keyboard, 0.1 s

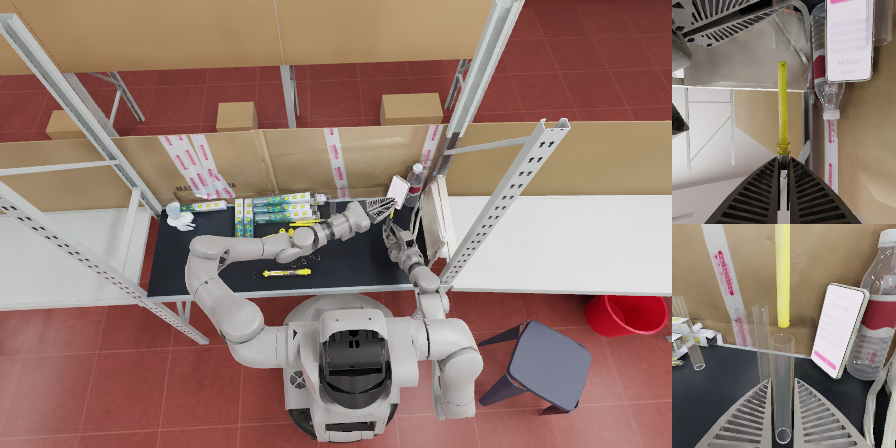R 201 1366 702, -28 42 86, 95 0 31, 20. L 194 1179 701, 89 3 46, -46 -2 89, 8. Camera 1453, 0 89 46, 100 0 0

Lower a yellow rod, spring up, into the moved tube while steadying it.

R> x5 L> f5 x6
